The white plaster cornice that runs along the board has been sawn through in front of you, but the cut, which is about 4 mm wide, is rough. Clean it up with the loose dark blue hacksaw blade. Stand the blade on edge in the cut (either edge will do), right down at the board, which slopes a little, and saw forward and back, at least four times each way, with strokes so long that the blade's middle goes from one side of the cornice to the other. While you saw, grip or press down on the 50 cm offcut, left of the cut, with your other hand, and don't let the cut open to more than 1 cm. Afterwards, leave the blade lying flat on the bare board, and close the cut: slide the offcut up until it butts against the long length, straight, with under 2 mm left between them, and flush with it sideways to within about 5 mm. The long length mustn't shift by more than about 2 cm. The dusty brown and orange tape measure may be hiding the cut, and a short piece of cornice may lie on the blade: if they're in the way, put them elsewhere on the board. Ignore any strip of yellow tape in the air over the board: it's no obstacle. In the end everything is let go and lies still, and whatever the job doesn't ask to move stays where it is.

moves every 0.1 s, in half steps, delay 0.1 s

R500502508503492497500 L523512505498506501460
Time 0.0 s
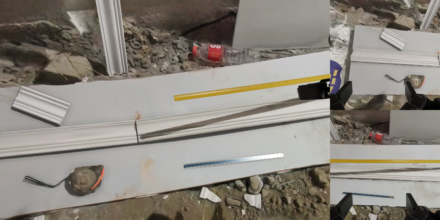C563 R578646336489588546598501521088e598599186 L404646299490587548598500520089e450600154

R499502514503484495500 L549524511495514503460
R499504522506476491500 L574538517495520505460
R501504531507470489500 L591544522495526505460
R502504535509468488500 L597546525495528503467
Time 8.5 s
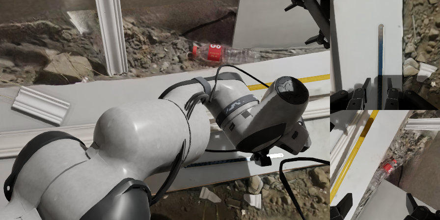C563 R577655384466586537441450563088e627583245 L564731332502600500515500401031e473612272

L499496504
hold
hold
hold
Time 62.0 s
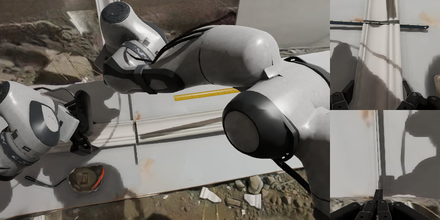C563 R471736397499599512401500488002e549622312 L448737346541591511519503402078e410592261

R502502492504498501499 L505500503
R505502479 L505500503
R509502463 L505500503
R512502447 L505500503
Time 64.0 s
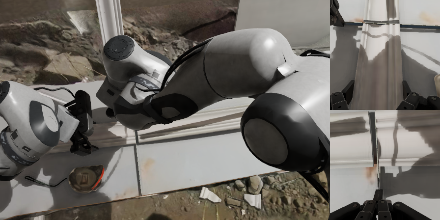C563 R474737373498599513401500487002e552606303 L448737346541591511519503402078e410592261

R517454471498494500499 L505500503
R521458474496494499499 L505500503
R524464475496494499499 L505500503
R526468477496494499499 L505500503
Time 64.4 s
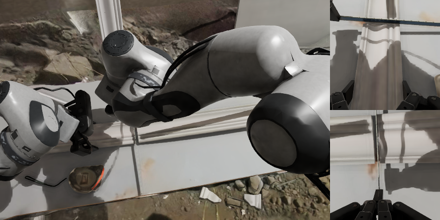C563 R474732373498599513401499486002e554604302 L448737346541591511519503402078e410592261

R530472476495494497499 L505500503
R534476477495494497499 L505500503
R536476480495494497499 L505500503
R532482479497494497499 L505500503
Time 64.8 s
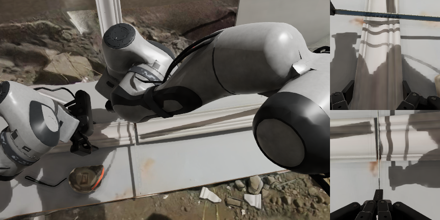C563 R474728374497599511401499486001e555602301 L448737346541591511519503402078e410592261

R530486478497494497499 L505500503
R526492475499494496499 L505500503
R524494475499494496499 L505500503
R524494475499494496499 L505500503
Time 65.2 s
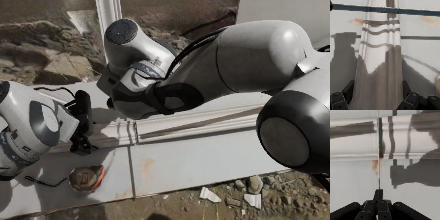C563 R475727374497599511401498485001e556602301 L448737346541591511519503402078e410592261

R524494475499494496499 L505500503
R524494475499494496499 L505500503
R524494477499494496499 L505500503
R524494477499494496499 L505500503
R523496479 L505500503
R523498481 L505500503
R523498481 L505500503
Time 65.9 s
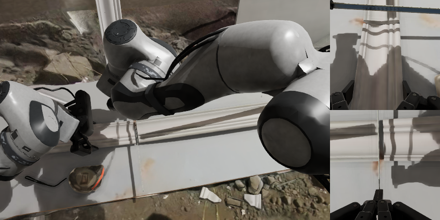C563 R475726373497599510401499484001e556601301 L448737346541591511519503402078e410592261

R523500483 L505500503
R521498482 L505500503
R521498482 L505500503
R521498482 L505500503
R521500482 L505500503
R521500482 L505500503
R521500482 L505500503
R520500484 L505500503
R520498484 L505500503
R518498486 L505500503
R515498489 L505500503
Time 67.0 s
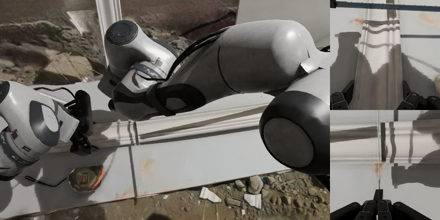C563 R476726372498599510401499484001e557600300 L448737346541591511519503402078e410592261

R513498489 L505500503
R512498491 L505500503
R512500491 L505500503
R512500491 L505500503
R512500491 L505500503
R512500491 L505500503
R512498491 L505500503
R510498492 L505500503
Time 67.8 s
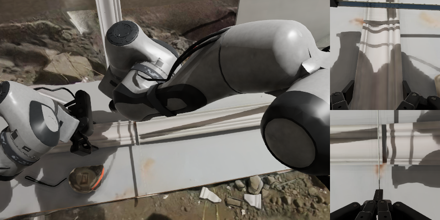C563 R477726372498600509401500484001e557600300 L448737346541591511519503402078e410592261

R507498496 L505500503
R504498499 L505500503
L505500503
L505500503
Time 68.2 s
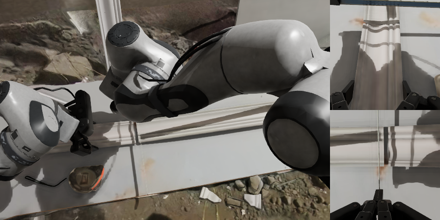C563 R478726371498600509401500483001e557599300 L448737346541591511519503402078e410592261

L505500503
L505500503
L505500503
L505500503
L505500503
L505500503
L505500503
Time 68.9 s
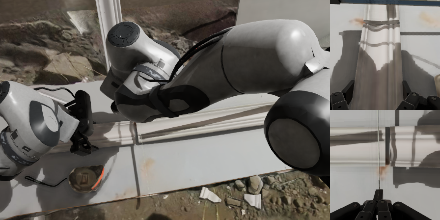C563 R478726371499600510402500483001e558599300 L448737346541591511519503402078e410592261

L505500503
L507500504
L511500505
L513500507
L515500508
L517502508
L517502506
L519502507
L521502507
L521502507
L521502507
L521502507
L521502507
L521502507
L521502507
L521502507
L521502507
L521502507
L521502507
L521502507
L521502507
L521502507
L517500506
L513496505
L513496505
L513496505
L515496506
L517496506
L519496507
L521496507
L521496507
L521496507
L521496507
L521496507
L521496507
L521496507
L521496507
L521496507
L521496507
L521496507
L521496507
L521496507
L521496507
L519494507
L515492506
L515492506
L515492506
L515492506
L515492506
L517492506
L517492506
L517492506
L517492506
L519492507
L519492507
L516492504
L506492499
L501490496
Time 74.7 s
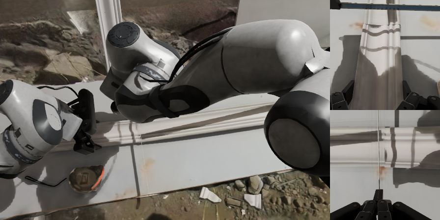C563 R478726371498599510402500483001e558599300 L450737347542590511518504402078e410592262

L501490496
L501490496
L501490496
L501490496
L501490496
L501490496
L501490496
L501492496
L501496494
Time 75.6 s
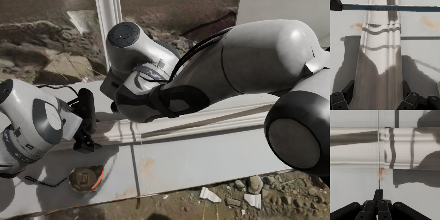C563 R478726371498599510402500483001e558599300 L450736347542590511518504402078e411592262

L501498494
L501498496
L501500496
hold
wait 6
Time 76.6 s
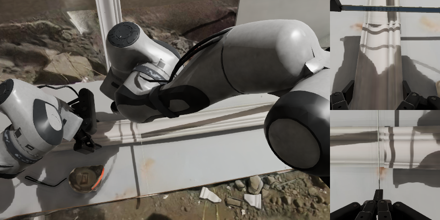C563 R478726371498599510402500483001e558599300 L451736347541590511518504402078e411592261

hold
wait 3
R520500509501510506499
R541500518500518510499 L500504500
R568498526498528516499 L500506500
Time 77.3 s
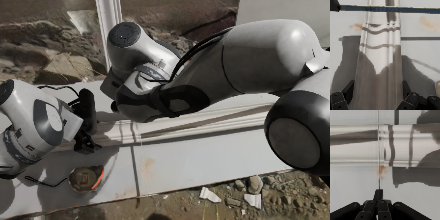C563 R478726372497599510401499484001e558599300 L451736346541591511518504402078e411591261

R588494527498534518499 L500506500
R584488520498532516499 L500508500
R585482516498532516499 L500506502
R584480511498534518499 L500506502
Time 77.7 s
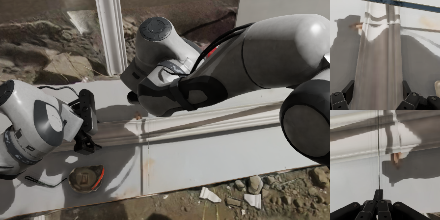C563 R489728379491599511400491499001e564598301 L451736346541591511518504402078e411591261

R572480507498532518499 L500506502
R580480509498534518499 L500506502
R582480511500536518499 L500506502
R572482507498532516499 L500506502
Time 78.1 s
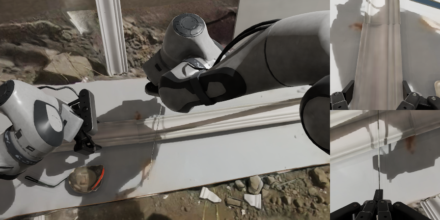C563 R501727384484598514403482516001e571595301 L451736346541591511518504402078e411591261

R574482509500532518499 L500506502500502500514
R576484510500534518499 L500506502500502498511
R570484508500530516499 L500506502500502498511
R575486512502532517499 L497506503500500498505
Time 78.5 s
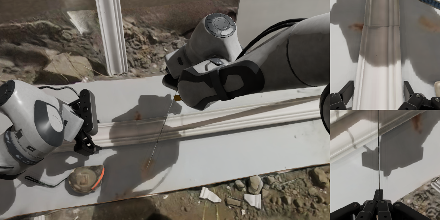C563 R513727388478596518409473532001e577593300 L451736346541591511517504402086e411591261

R577486514504532517499 L489508504
R569488512505530515499 L485508503
R575490514507530516499 L477492501
R578492516508532516499 L471476499
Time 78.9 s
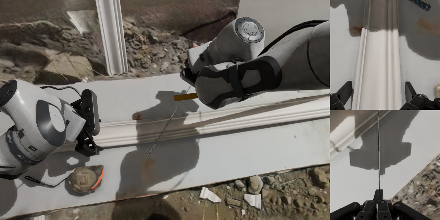C563 R524727393473593525418465545001e583593300 L452736346541590511517504402089e412591261

R569492512507530514499 L467466499
R574496515509530514499 L459450492
R574498519509532514499 L451438482
R563498519509530514499 L450440476
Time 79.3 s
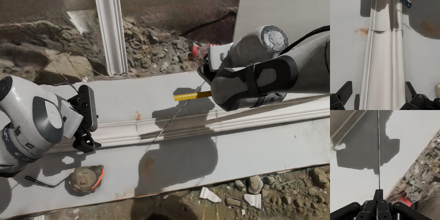C563 R537727397472590534429457555001e589593300 L451731348541590513519506402089e413589258

R567504522510532517499 L442432468
R568508524512534517499 L437426463
R562510523511530515499 L441432462
R564512523511532515499 L435428460
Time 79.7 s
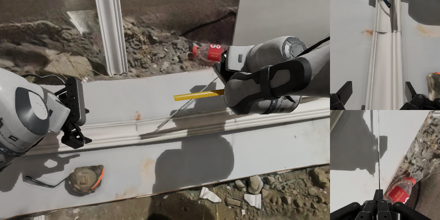C563 R549727401472585545441448562001e595594301 L445721347542590513519506402089e416584251

R565510528510532517499 L434426458
R561508527511532515499 L434430458
R563512527511532515499 L430426455
R563516529511532515499 L430424455
